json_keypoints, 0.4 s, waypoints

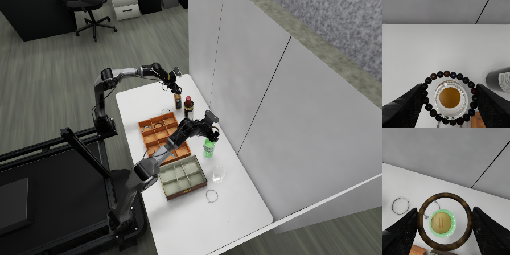R 539 -108 286, 63 22 -74, 33 -94 0, 62. L 492 316 188, 47 1 -88, 3 -100 1, 61. Camera 246 -579 1133, 20 52 -83, 93 -36 0
{"right": {"points": [463.5, -134.3, 375.1, 525.9, -69.4, 285.9, 553.1, -146.4, 286.3]}, "left": {"points": [435.2, 315.1, 293.6, 493.3, 275.8, 188.2, 491.0, 356.6, 187.8]}}

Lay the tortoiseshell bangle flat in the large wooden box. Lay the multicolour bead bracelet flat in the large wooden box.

{"right": {"points": [463.5, -130.5, 370.7, 523.7, -66.8, 280.0, 550.6, -139.1, 279.9]}, "left": {"points": [431.0, 314.6, 314.6, 488.5, 276.8, 209.2, 487.3, 352.9, 208.7]}}
